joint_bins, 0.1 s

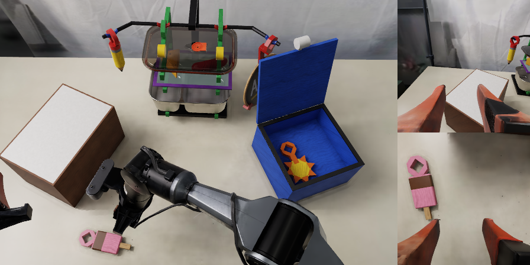R joints 58 123 -99 9 57 -14, 229 126 88, 3 24 -97, 93 -37 -6, 56. L joints 6 18 -28 17 27 -16, 192 330 322, 97 19 -17, 19 -98 -3, 39. Camera -20 -20 849, 50 0 -86, 1 -100 0

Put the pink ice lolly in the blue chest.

132 131 123 128 127 128 141 128 128 128 128 128 128 97
